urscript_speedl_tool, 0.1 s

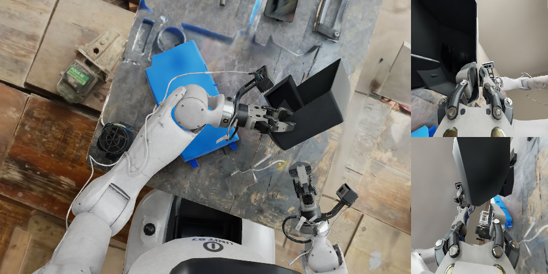R 255 1016 -26, -23 -13 96, 16 97 17, 45. L 214 942 78, 98 9 -17, -3 -81 -58, 4. Camera 1195, 1 100 5, 100 -1 0

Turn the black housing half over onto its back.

speedl(in_tool([0.012, -0.057, 0.003, -0.03, -0.75, 0.08]), a=5) # right
rq_move(160) # right
speedl(in_tool([-0.060, -0.061, 0.006, 0.35, -0.24, 0.51]), a=5) # left
rq_move(255) # left
